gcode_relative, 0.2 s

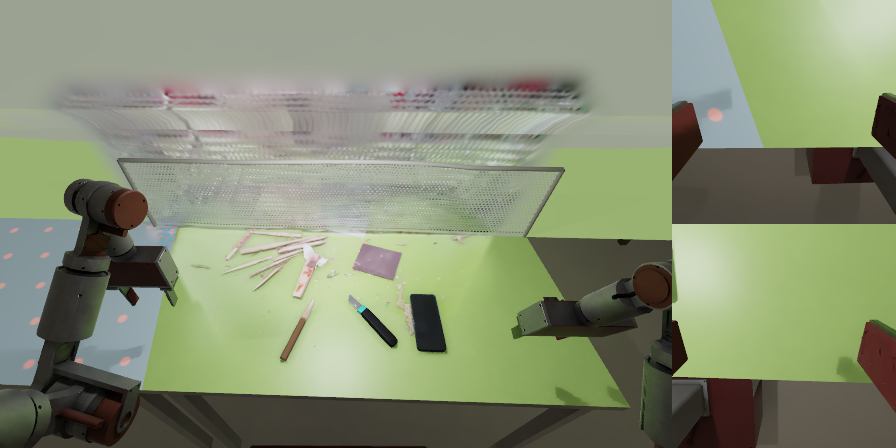R 382 -426 164, 25 1 -97, -1 -100 -2, 84. L 459 427 172, -4 2 -100, 0 -100 -2, 84. Base. Camera 61 -1 814, 71 1 -71, 0 -100 -1

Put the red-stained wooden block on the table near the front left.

M100 (base) 10.1 -0.7 0.1
